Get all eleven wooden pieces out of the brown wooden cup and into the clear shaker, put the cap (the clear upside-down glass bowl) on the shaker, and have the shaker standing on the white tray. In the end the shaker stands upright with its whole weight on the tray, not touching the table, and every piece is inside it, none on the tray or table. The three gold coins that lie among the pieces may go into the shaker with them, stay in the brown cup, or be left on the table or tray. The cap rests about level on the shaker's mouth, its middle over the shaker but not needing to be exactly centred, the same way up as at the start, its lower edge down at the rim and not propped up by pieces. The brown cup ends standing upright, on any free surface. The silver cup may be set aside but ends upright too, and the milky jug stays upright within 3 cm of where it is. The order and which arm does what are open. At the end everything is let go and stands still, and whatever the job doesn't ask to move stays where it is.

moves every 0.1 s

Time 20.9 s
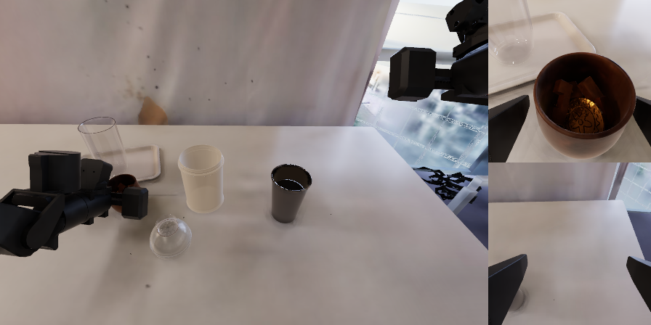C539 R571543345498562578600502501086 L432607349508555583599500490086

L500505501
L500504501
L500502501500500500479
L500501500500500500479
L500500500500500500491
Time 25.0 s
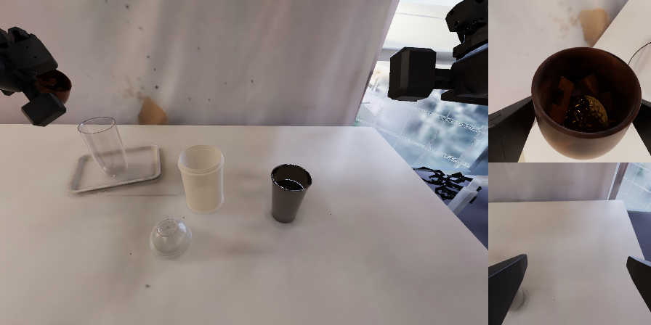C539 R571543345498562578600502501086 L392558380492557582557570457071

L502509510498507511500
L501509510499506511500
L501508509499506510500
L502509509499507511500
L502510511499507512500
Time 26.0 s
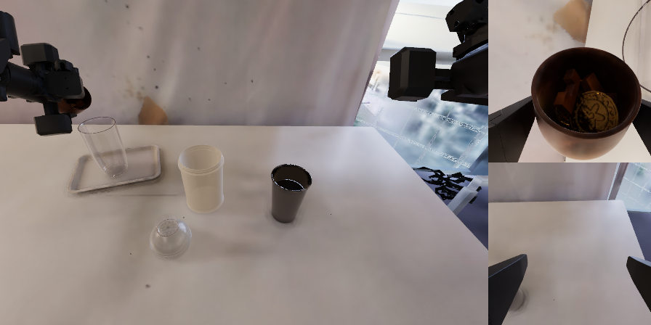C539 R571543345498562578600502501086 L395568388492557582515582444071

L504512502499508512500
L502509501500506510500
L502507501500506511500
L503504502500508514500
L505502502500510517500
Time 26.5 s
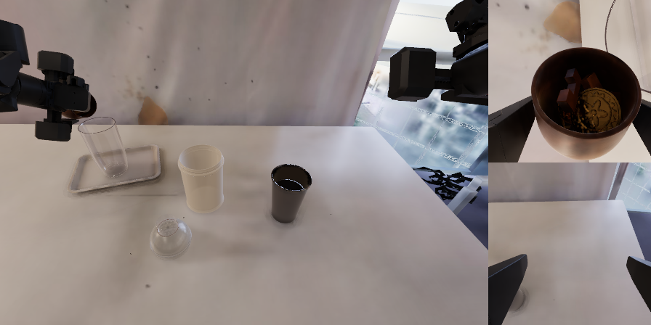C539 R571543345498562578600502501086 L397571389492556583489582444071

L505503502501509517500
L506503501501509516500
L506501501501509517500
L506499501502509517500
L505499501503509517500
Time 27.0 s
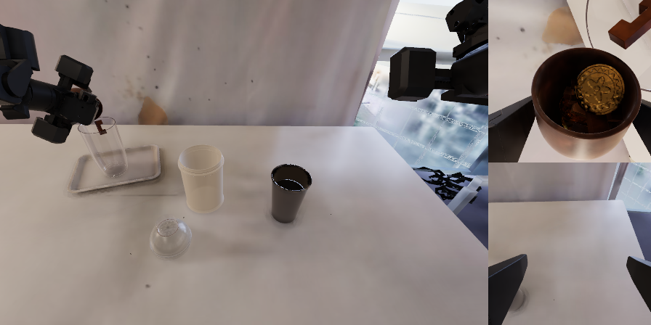C539 R571543345498562578600502501086 L400572390491551586457576451071

L505500500503508518500
L506499499504508518500
L506500499504508517500
L505500499505507516500
L503500499503504510500
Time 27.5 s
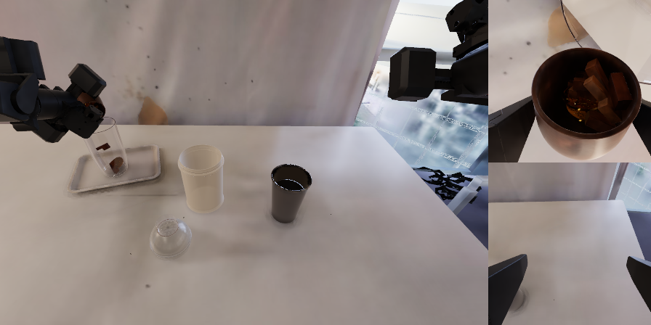C539 R571543345498562578600502501086 L403572390491542590431563463071

L503500499503503509500
L504499499504503510500
L504501499504504511500
L503499498505504512500
L504500498506504512500
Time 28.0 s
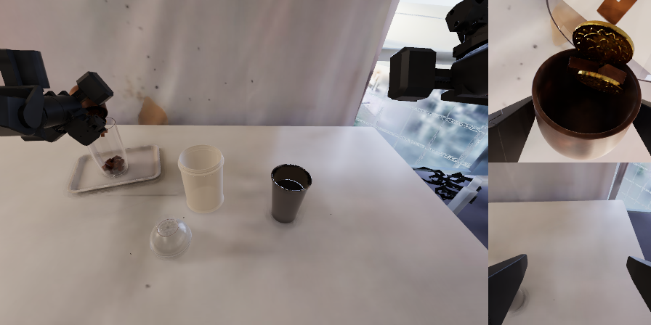C539 R571543345498562578600502501086 L404572389490534594419552473071

L503501498505503511500
L503500498505502512500
L503501498506502512500
L503501498505502511500
L503501498505502511500
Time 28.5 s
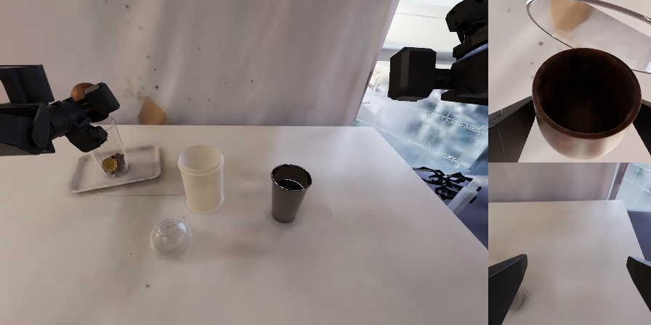C539 R571543345498562578600502501086 L406572389490522597409536482071

L503502497506502512500
L503502498506501510500
L501501499503500506500
L500502500
L500501499
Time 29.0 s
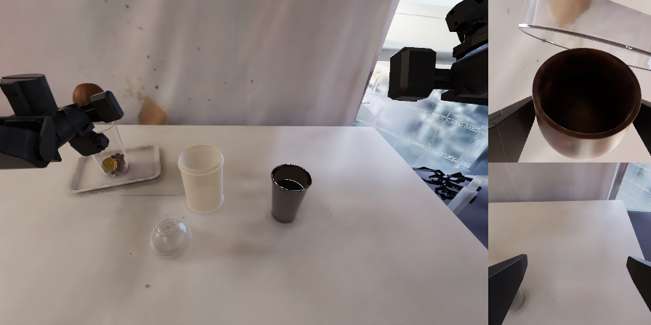C539 R571543345498562578600502501086 L407572388490515598405527486071

hold
hold
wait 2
L500489491497500496500
L500478482493499493500
L500470471491498491500
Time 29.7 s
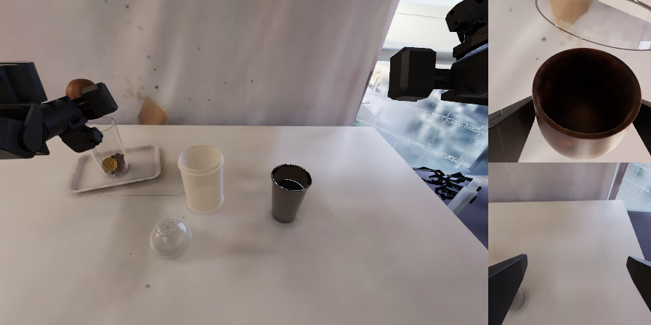C539 R571543345498562578600502501086 L407566383489522597407531482071

L500470465490498490500
L500472461489497490500
L500473460488497490500
L501474461489498490500
L499475462490498490500
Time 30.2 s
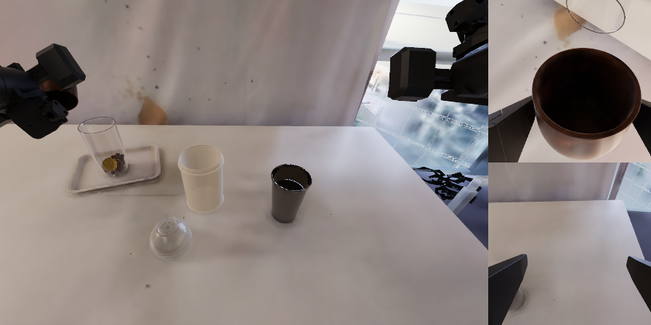C539 R571543345498562578600502501086 L407552364490541590414542471071

L500486477497490473500
L501495492502481455500
L501501500505476446500
L500500501505476446500
L499501500505476447500
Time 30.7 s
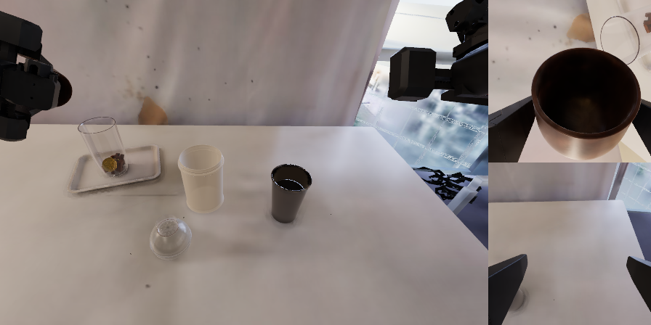C539 R571543345498562578600502501086 L407549360491545589482587455071

L500500501505476447500
L499501500505476446500
L500501500505476447500
L500501500503486468500
L500499500501495489500
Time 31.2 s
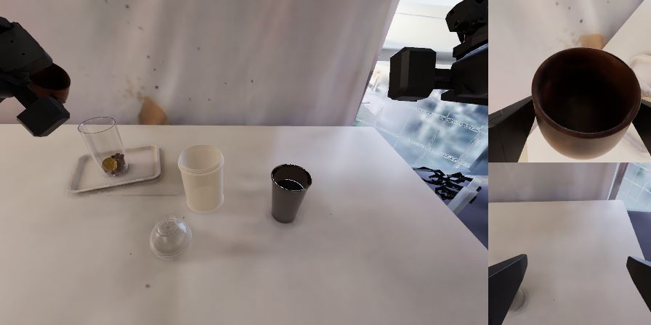C539 R571543345498562578600502501086 L407548361491545589561573469071

hold
hold
hold
hold
L499504501500499499500
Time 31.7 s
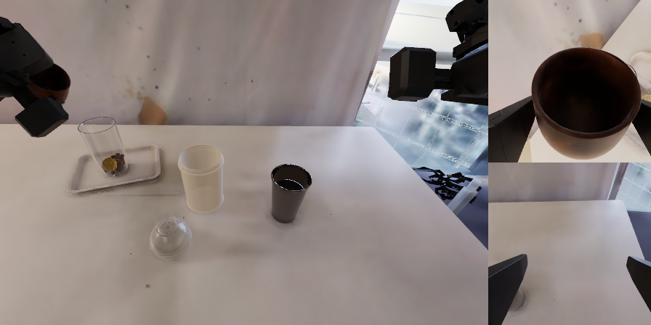C539 R571543345498562578600502501086 L407548361491545589559574469071

L497513501500497496500
L495525501499495491500
L492537501499492486500
L491546498500489483500
L490554494500487480500
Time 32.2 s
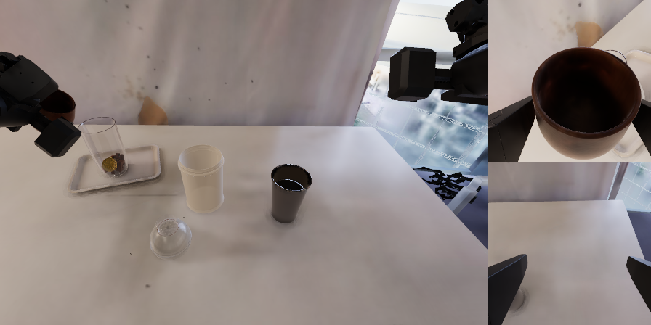C539 R571543345498562578600502501086 L404564360489547588577560478071

L490558488500486478500
L491560483500484477500
L492559477500483477500
L494555473501484477500
L495551469501484478500
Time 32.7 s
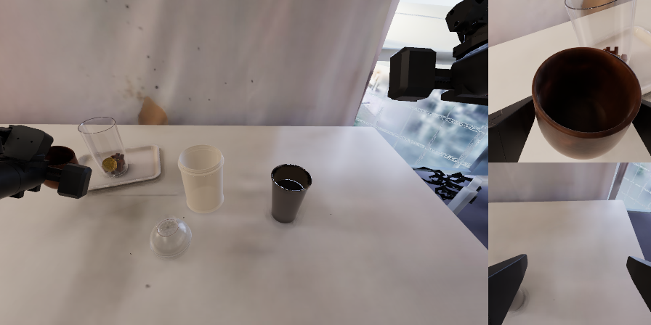C539 R571543345498562578600502501086 L400592349482552584596526504071

L497545468501485480500
L499537469501487483500
L499528473502489486500
L500521478501491489500
L500512487501494493500
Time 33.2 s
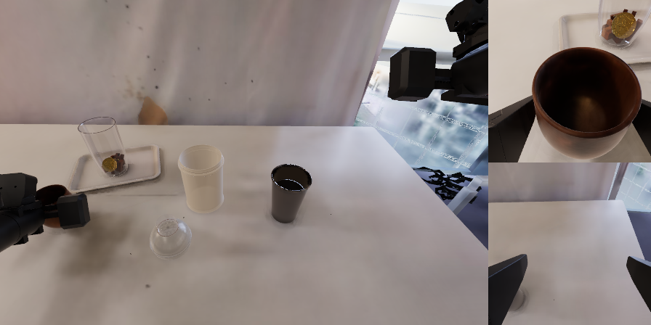C539 R571543345498562578600502501086 L400606336479554581597501525071

L500505494500498497500
hold
hold
hold
hold
L501504500
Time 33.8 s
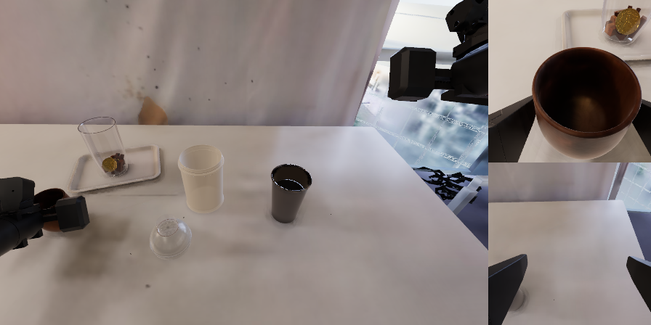C539 R571543345498562578600502501086 L399607335478555581597500526071

L500507500
L500506499499500500515
L500502500500500500515
L500501500500500500510
hold
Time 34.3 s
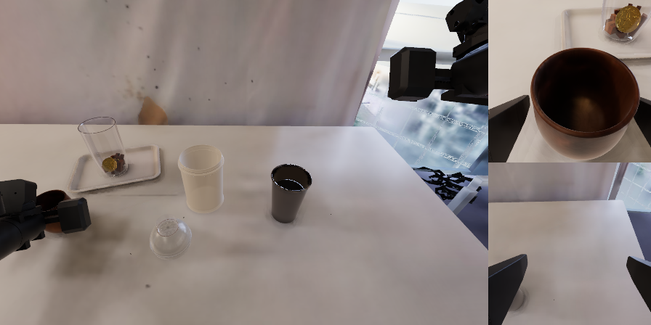C539 R571543345498562578600502501086 L399609335478554581597500526085

hold
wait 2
L502483496498501500500
L503466492495502499500
L510456489493503498500
L517454488493503498500
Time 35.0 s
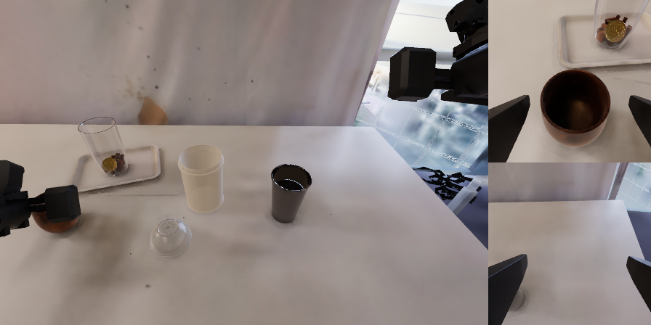C539 R571543345498562578600502501086 L402596332482561578597500522085

L512470493496502499500
L503490497
hold
hold
hold
L505500501500502500500
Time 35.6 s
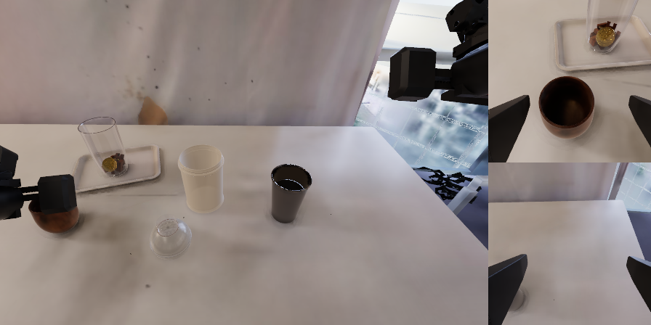C539 R571543345498562578600502501086 L404591331483563576598500522085

L518502504500506500500
L536504507499513500500
L552506506497518500500
L563506503497522500500
L571507497497525500500
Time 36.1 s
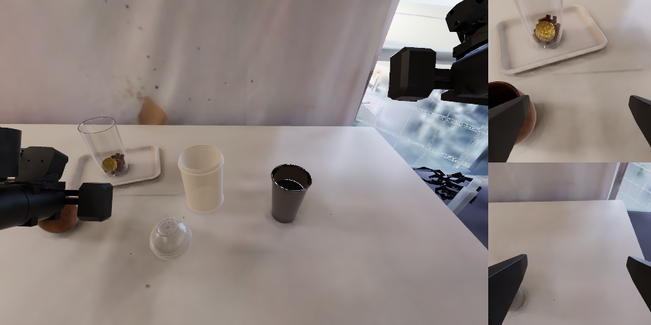C539 R571543345498562578600502501086 L427593332505565576600500493085

L574508490497526500500
L571507484497526501500
L565507480497524501500
L555505479498521501500
L541505480498516501500
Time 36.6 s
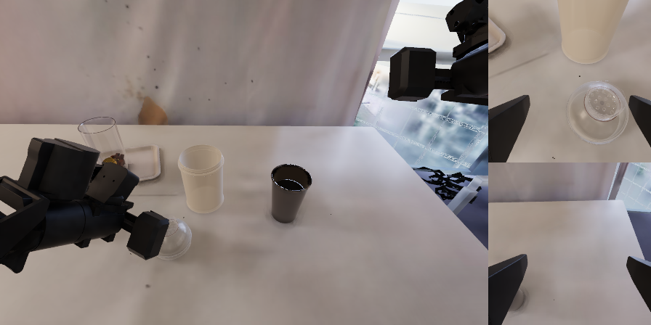C539 R571543345498562578600502501086 L459597324533569564589500454085

L524503487499510501500
L510500495500504500500
L502500499
hold
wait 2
L501503502500500500489
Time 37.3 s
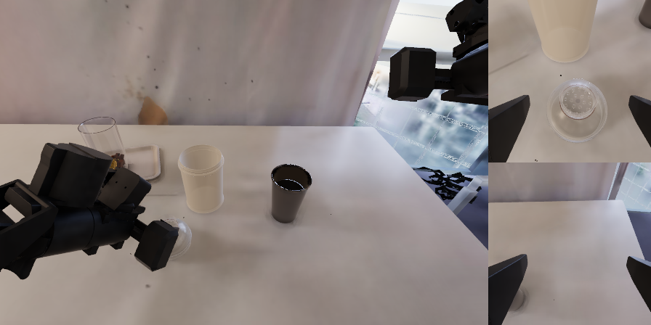C539 R571543345498562578600502501086 L463597321537569562586500449081

L502506503500500500489
L503506504
L503505503
L502504503500500500486
L501505502500500500488
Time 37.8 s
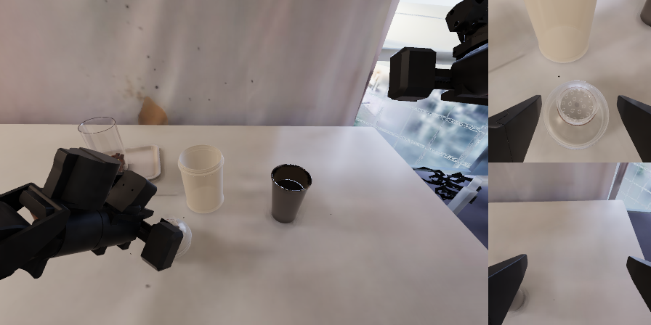C539 R571543345498562578600502501086 L464600323537569562586500448061

L502505502
L502503503
L501504502
L501503502
L501502501
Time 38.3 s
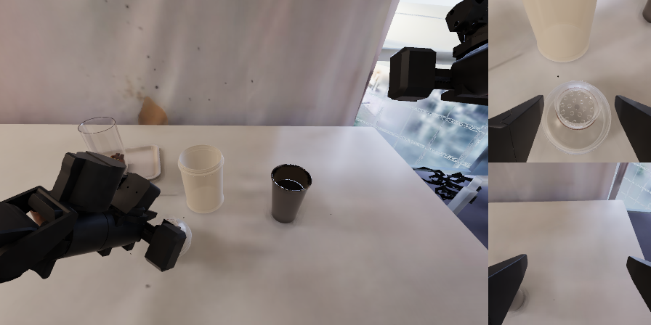C539 R571543345498562578600502501086 L465602324537569562586500448061

L501503502500500500489
L501504502500500500489
L501503502
L501504501
L501504502
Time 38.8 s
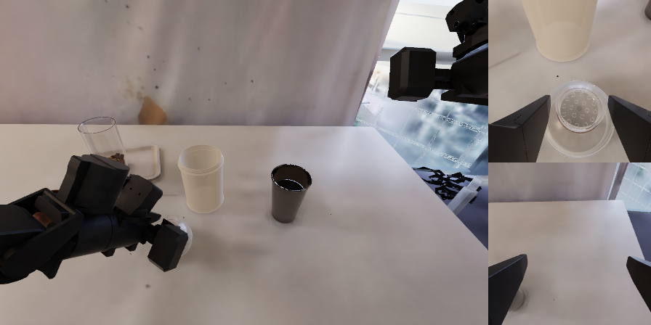C539 R571543345498562578600502501086 L466604324537569562586500448049

L501504502
L502503502
L501502501500501500482
L500500500500500500482
L500499500500500500492
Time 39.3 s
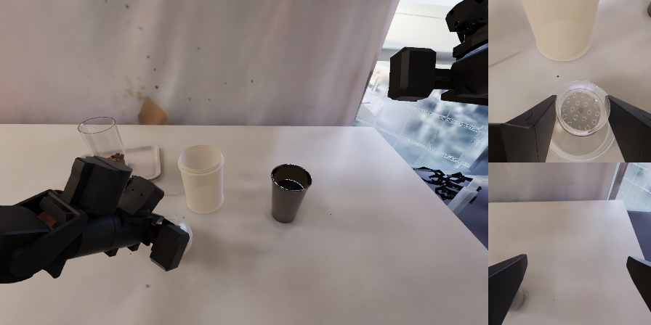C539 R571543345498562578600502501086 L466605325537569562586500448038

L500500500500500500494
L500500500500500500494
L500499500500500500494
L500500500500500500504
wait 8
L496488504500497500500
L491476508500495500500
L483464518500492500500
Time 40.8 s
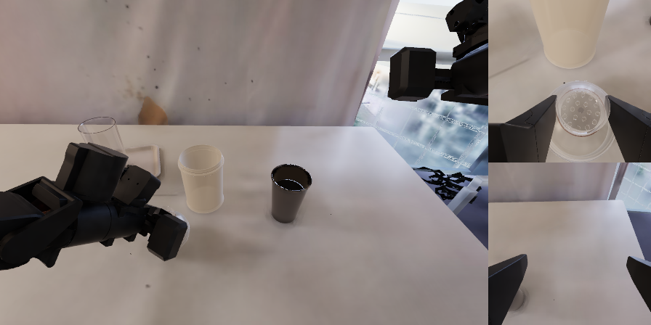C539 R571543345498562578600502501086 L464599328534569563588500452038

L475460525500490500500
L471458529500489500500
L470460530500489500500
L470460531500490500500
L469461531500490500500
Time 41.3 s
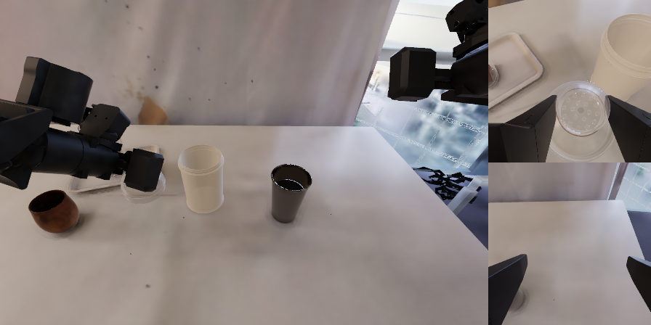C539 R571543345498562578600502501086 L449578343522569569595500470038

L469462531500489500500
L468462531500489500500
L468462532499489500500
L468462532500489500500
L471466528500490500500
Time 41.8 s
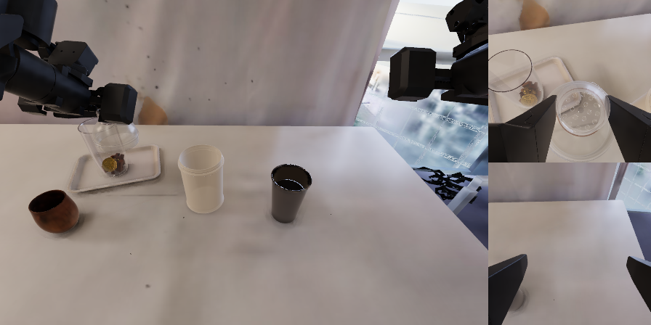C539 R571543345498562578600502501086 L434560359509570571599500488038

L474469525500491500500
L486483514499495500500
L496495505
hold
hold
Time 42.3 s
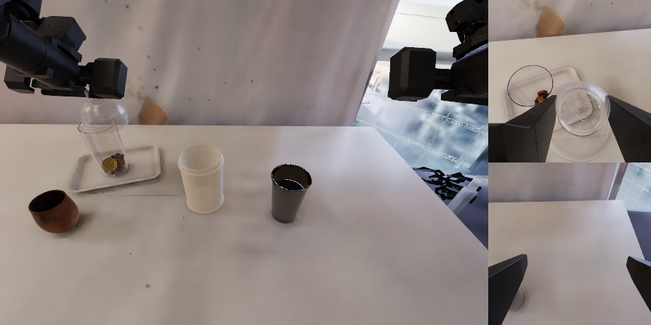C539 R571543345498562578600502501086 L429554364504570571600500494038

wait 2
L489504513500498500500
L463515540501491500500
L439527559500486500500
L444527549500488500500
L472514523500495500500
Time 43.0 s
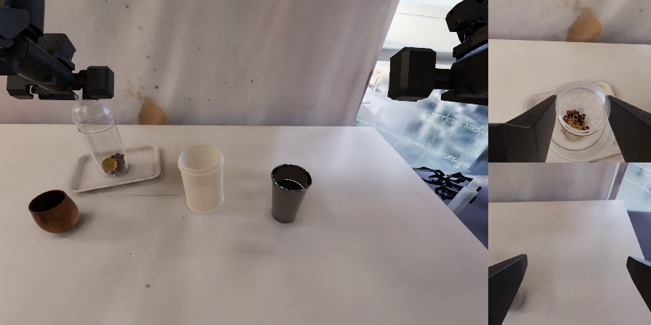C539 R571543345498562578600502501086 L409564382493571571600500510038

L495502505
L501499500
hold
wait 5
L500502500
L500505500
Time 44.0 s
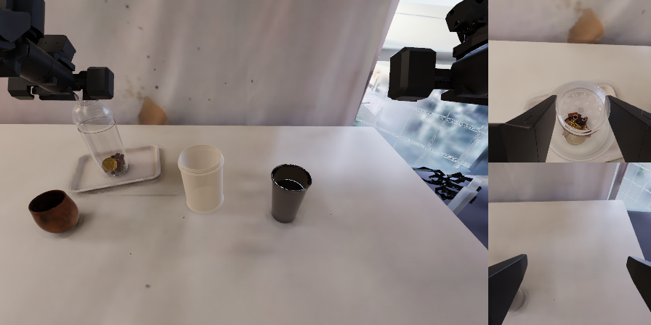C539 R571543345498562578600502501086 L408565383493570571600500509038

L500507500
L500506500
L500503500500500500518
L500501500500500500518
L500501499499500500512
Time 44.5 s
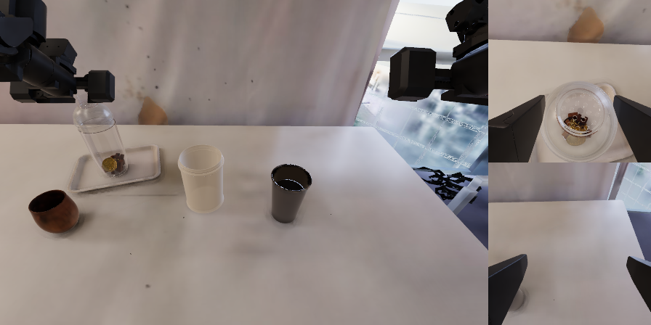C539 R571543345498562578600502501086 L408566383493570571600500509057

hold
hold
hold
hold
L501493492500500500531
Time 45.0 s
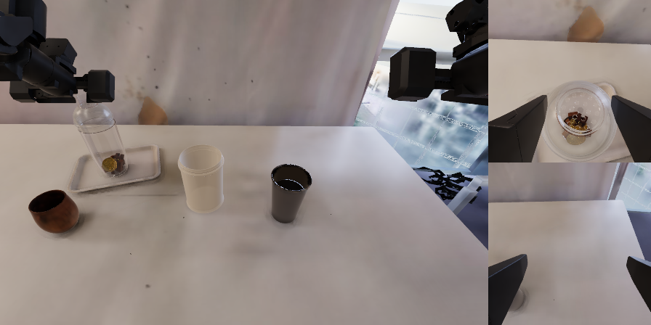C539 R571543345498562578600502501086 L409566382493570571600500509061

L502483484500500500531
L503473475500500500518
L502467471
L503469472
L503472475
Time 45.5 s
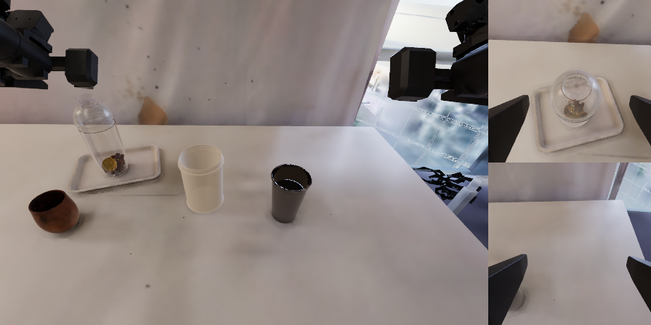C539 R571543345498562578600502501086 L410552371493570571600500509086

L501484486
L500494496
hold
hold
hold
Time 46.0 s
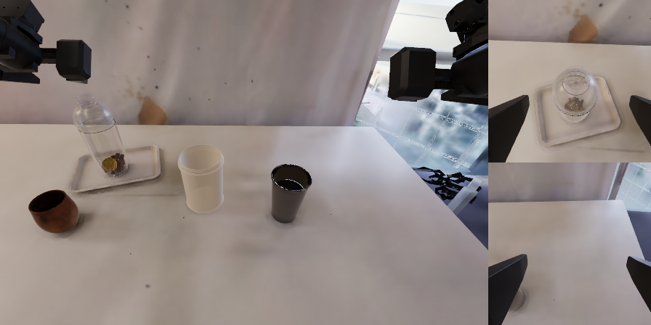C539 R571543345498562578600502501086 L410549368493570571600500509086

hold
hold
hold
hold
hold
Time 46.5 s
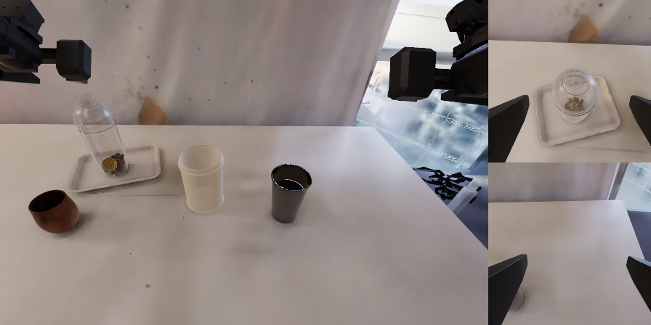C539 R571543345498562578600502501086 L410549368493570571600500509086

hold
hold
hold
hold
hold
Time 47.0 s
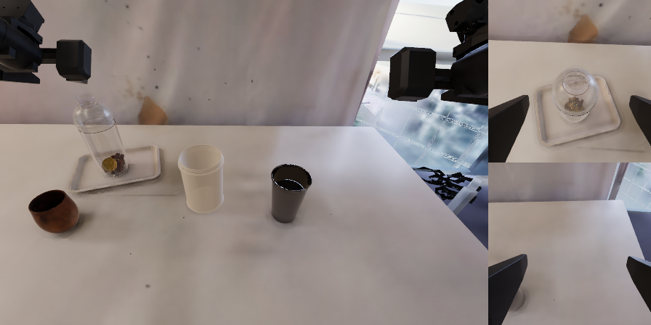C539 R571543345498562578600502501086 L410549368493570571600500509086

done
